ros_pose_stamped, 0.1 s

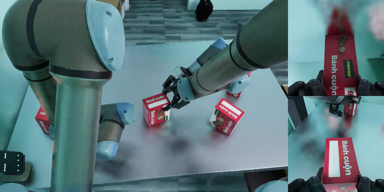R 435 -81 99, -24 66 -71, 94 34 0, 57. L 372 325 83, 19 88 -43, -98 22 1, 57. Camera -107 -5 859, 60 0 -80, 0 -100 -1
right_pose: {position: {x: 0.4351, y: -0.0813, z: 0.0990}, orientation: {x: -0.531, y: -0.758, z: -0.218, w: 0.310}}
right_gripper: {position: 0.0569}
left_pose: {position: {x: 0.3721, y: 0.3251, z: 0.0827}, orientation: {x: -0.526, y: 0.661, z: 0.338, w: 0.415}}
left_gripper: {position: 0.0573}

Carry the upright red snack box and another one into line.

right_pose: {position: {x: 0.4415, y: -0.0775, z: 0.1265}, orientation: {x: -0.517, y: -0.778, z: -0.229, w: 0.274}}
right_gripper: {position: 0.0171}
left_pose: {position: {x: 0.3855, y: 0.3181, z: 0.1064}, orientation: {x: -0.512, y: 0.690, z: 0.340, w: 0.382}}
left_gripper: {position: 0.0167}
